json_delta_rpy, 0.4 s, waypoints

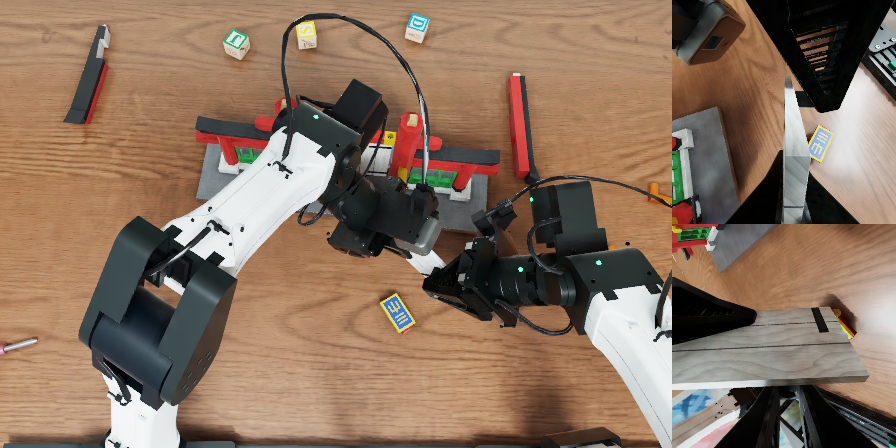R 218 -95 131, 10 73 -68, -33 -62 -71, 16. L 267 -59 124, -33 -63 -70, -88 47 0, 6. Camera 31 37 885, 33 -1 -94, 1 -100 1

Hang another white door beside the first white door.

{"right": {"position": {"x": 0.2, "y": -0.1, "z": -0.1}, "grip": 0.04}, "left": {"grip": 0.00}}
